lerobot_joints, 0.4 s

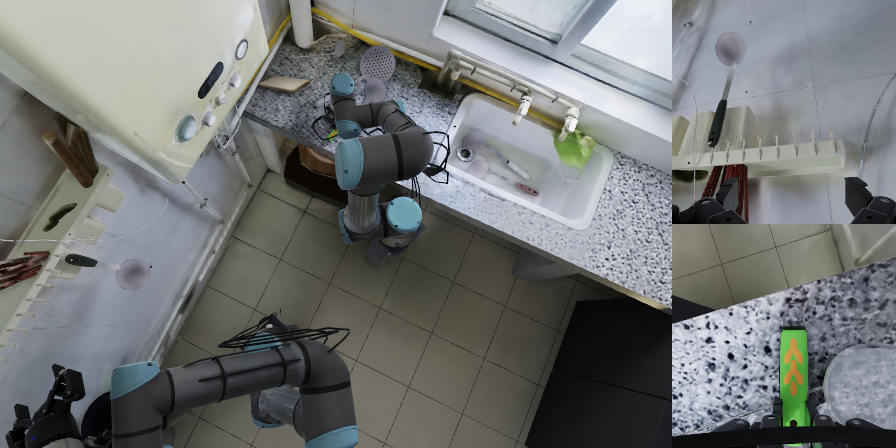R joints 55 -81 131 -140 -90 53, 419 -434 207, 1 0 -100, 100 4 1, 21. L joints 144 -116 78 -95 -128 33, 223 561 893, 82 7 -57, -9 100 0, 88. Camera -74 72 1764, 15 -14 -98, -70 -72 0
{"right_j1.pos": 55.2, "right_j2.pos": -81.1, "right_j3.pos": 131.2, "right_j4.pos": -140.3, "right_j5.pos": -89.9, "right_j6.pos": 52.9, "right_grip.pos": 23, "left_j1.pos": 143.8, "left_j2.pos": -116.0, "left_j3.pos": 77.6, "left_j4.pos": -94.7, "left_j5.pos": -127.8, "left_j6.pos": 33.4, "left_grip.pos": 100}

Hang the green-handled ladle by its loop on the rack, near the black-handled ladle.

{"right_j1.pos": 55.4, "right_j2.pos": -87.0, "right_j3.pos": 128.0, "right_j4.pos": -130.8, "right_j5.pos": -90.2, "right_j6.pos": 53.1, "right_grip.pos": 0, "left_j1.pos": 143.8, "left_j2.pos": -116.0, "left_j3.pos": 77.6, "left_j4.pos": -94.7, "left_j5.pos": -127.8, "left_j6.pos": 33.4, "left_grip.pos": 100}
